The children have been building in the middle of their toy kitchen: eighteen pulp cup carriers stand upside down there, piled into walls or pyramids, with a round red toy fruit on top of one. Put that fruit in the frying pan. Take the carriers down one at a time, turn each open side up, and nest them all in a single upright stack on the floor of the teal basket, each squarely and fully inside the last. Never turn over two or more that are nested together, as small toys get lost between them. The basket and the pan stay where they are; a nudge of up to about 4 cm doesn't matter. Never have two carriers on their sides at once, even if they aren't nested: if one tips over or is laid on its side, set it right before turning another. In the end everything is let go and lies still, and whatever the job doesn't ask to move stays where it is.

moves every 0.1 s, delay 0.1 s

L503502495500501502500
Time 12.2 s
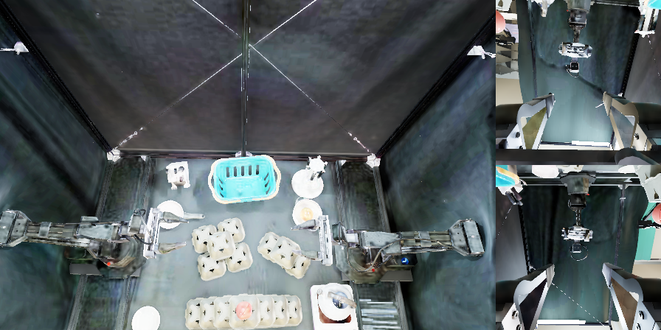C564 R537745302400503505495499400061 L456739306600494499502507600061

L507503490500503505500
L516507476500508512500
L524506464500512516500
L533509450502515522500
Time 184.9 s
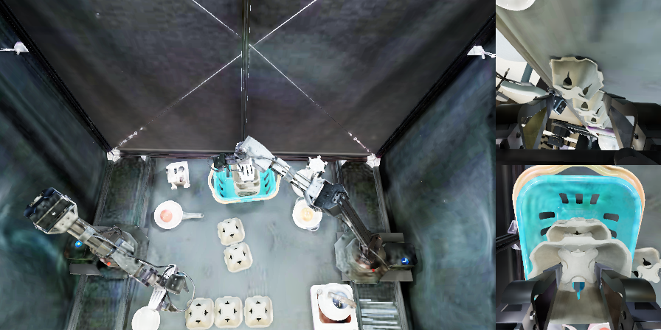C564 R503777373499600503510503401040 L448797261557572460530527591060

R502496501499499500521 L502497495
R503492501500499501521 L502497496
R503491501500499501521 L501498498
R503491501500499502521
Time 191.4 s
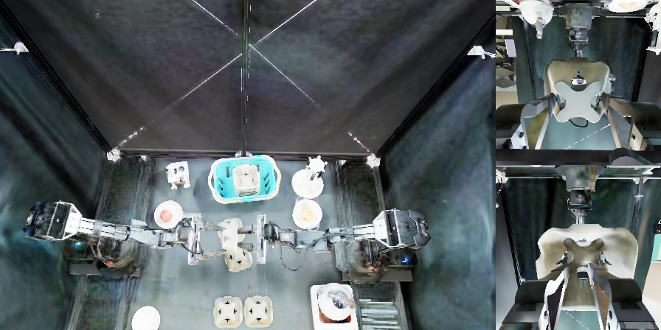C564 R488753306400500506494500400023 L486755303600500497503501600056

R496507495
R498504496
R499501498
hold
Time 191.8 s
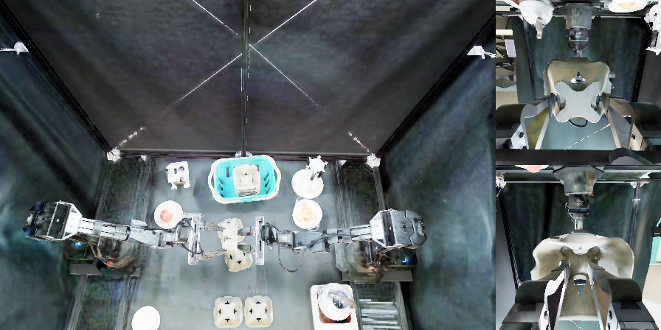C564 R487755305400502505495499400023 L486755303600500497503501600056

hold
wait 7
R500501501500500500539
R500500501500500500539
R500500501500500500526
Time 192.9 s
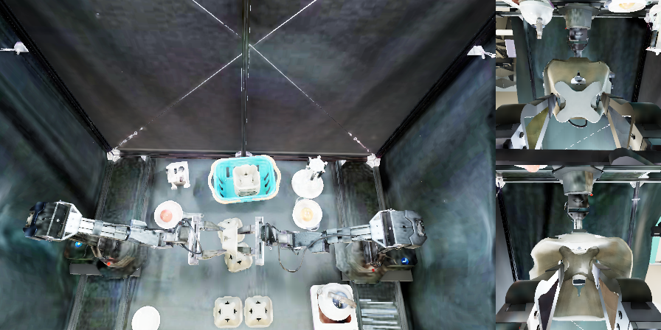C564 R487755304400502504496499400038 L486755303600500497503501600056

R500501501500501499519
R500501501500501499519
R500500500500500500519
R500499500500500500519 L500500500500501500514
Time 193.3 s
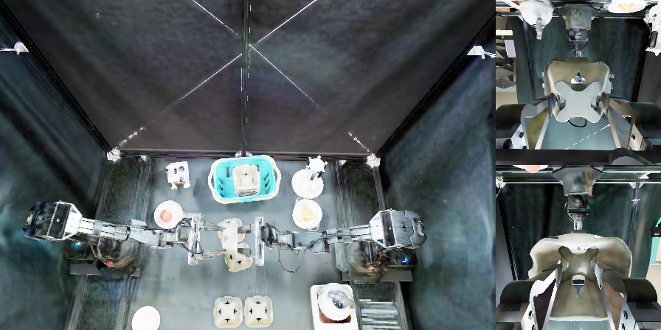C564 R487755304400502505495499400041 L486755303600500497503501600056

R500499501500500500519 L499499500500501500506
R506499504500501499519 L494500500501501500505
R512499506500502499519 L488501501
R521498520504505493519 L478510501498500506500
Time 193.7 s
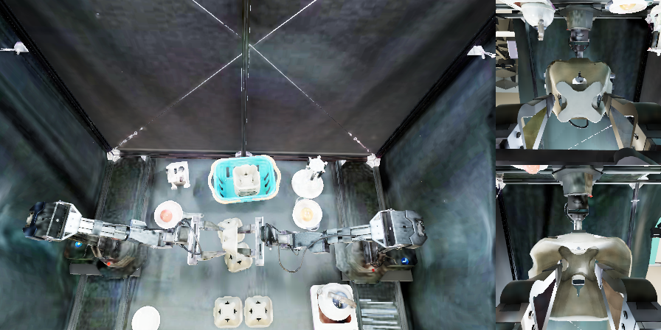C564 R487755304400503505495499400041 L485756303600500496504500600060

R527500534507508486519 L471520501497499512500
R527502552510511477519 L476538500495499521500
R525504561512512470519 L483551498493499528500
R519502565511510466519 L493560496492499532500
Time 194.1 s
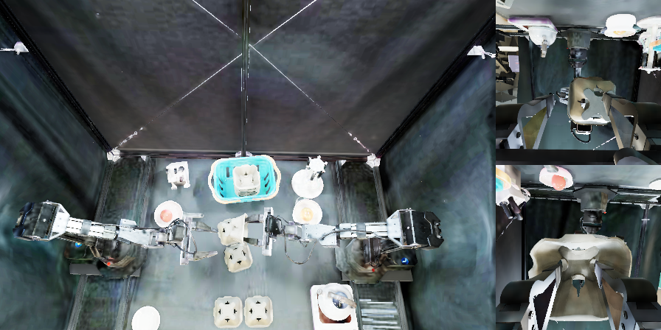C564 R495755316403521514488509401041 L478764303598518497502505600060

R515501565510509465519 L500562495493498533500
R511502563505506463519 L507554496494498530500
R508505563503505462519 L511546495495498527500
R507509562499503461519 L511536497496498521500
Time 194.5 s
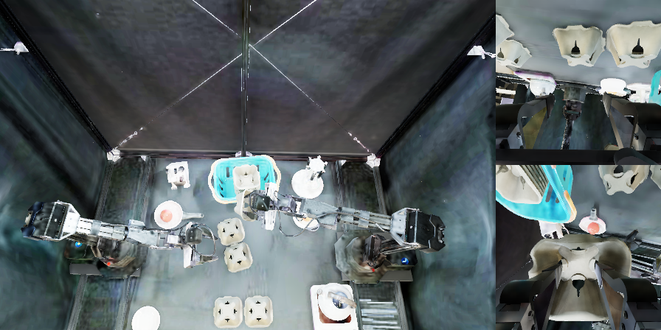C564 R500756338423558527487526404042 L477786302584554496496513599060

R506510560497501461519 L511527497497498516500
R505514558494498461519 L510517498498498511500
R505515557491497462519 L509509498499499507500
R505518549489497466519 L507502499
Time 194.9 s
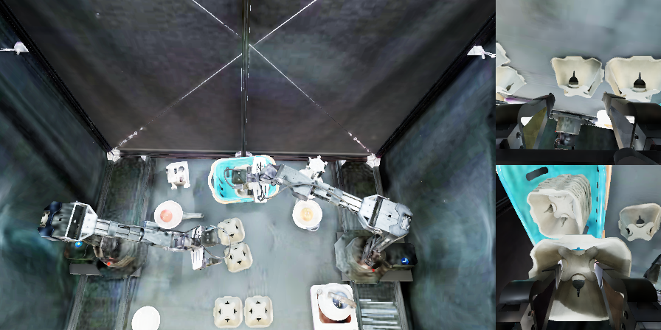C564 R501761358458588523500525403042 L480796302571570496491515599060

R505521541487497469519 L505498499
R504522529489497476519 L505495500
R505522520490498482519 L504494500
R504515511494499490518 L505494499
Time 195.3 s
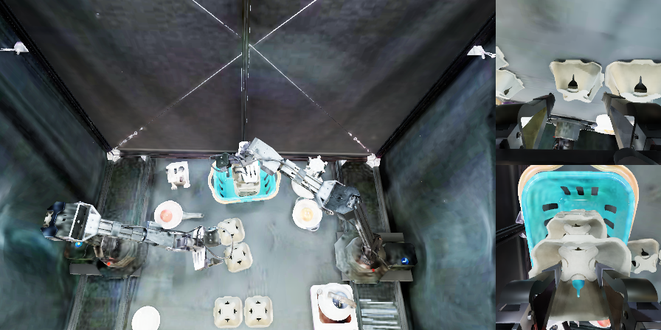C564 R502770371491599508510508401042 L480798301569572496491514599060

R503511506497499494518 L505494499
R503503503499499498518 L504495499
R503498502500499500518 L502497500
R503495501500499501518
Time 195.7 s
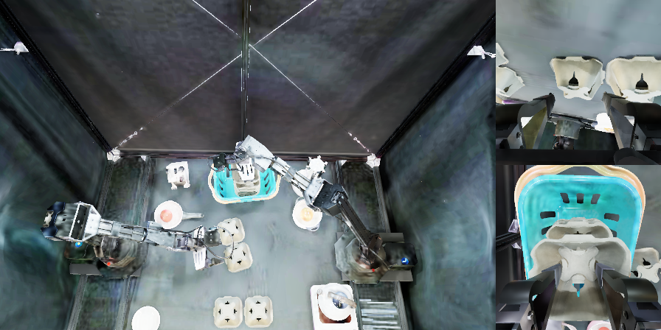C564 R503775373499600503511503401042 L481797301570571496491515598060

R503494501500499501518
R504494500500500500518
R504494500500500500518
R503494501500500500518
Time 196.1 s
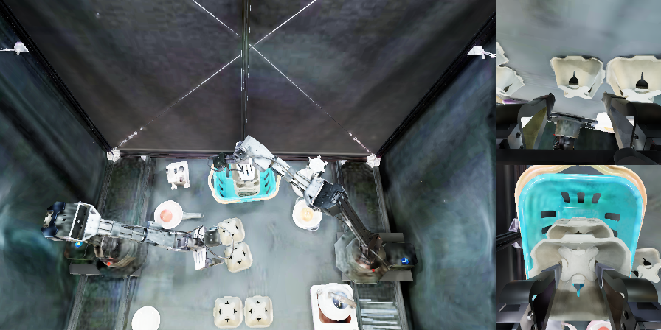C564 R503776373499600503511503401042 L481797301570571496491515598060

R503495501500500501518
R501494501500500501518
R500495500500500501518
R499497499500500501518
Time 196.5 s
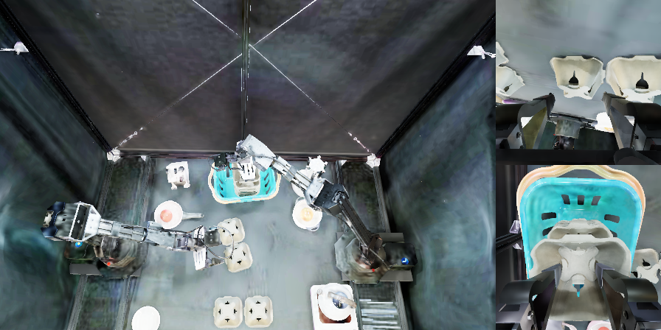C564 R504775374499600503511503401042 L481797301570571496491515598060

R499498500500500501518
R499498500501500501518
R500499500500500500518
R500500500500500500518
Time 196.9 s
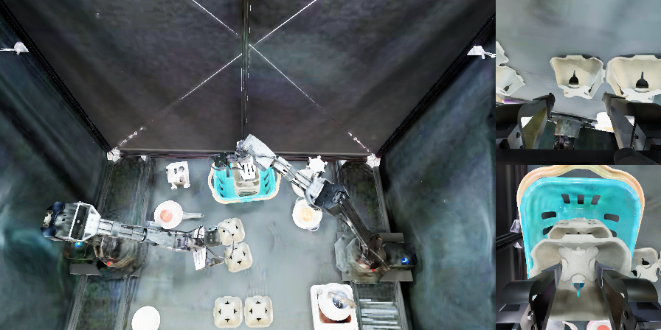C564 R504774373498600503511503401042 L481796301570571496491515598060

R500500500500500500518
R500502500500500499518
R500501500500500500518
R499506500499500499518 L502501500500499503500
R499512500498500497518 L504501500499499506500
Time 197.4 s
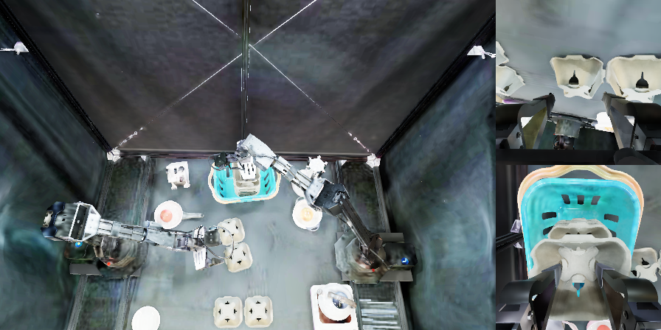C564 R504774373498600503511503401042 L481796301570571496490515598060

R500525500498500496518 L509502500499498516500
R499537500498500496518 L513504500499496524500
R499539500498500497518 L517505499499495532500
R500534498499500498518 L520504500499495536500
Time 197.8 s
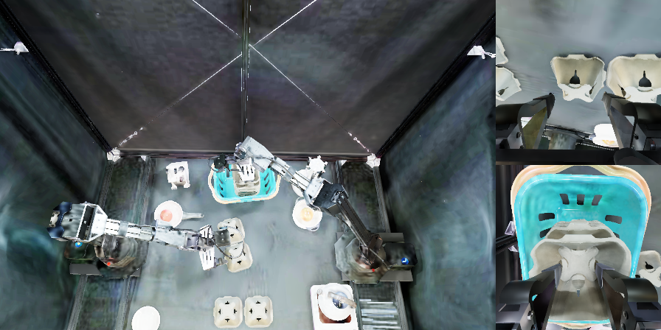C564 R503780374500600502511502401042 L485796301555584497485514598060

R501526498499500498518 L519505500499494536500
R500516498499499499518 L518505500500494534500
R500507498500499500496 L514513502500494528500
R500505498 L511518502500495523500
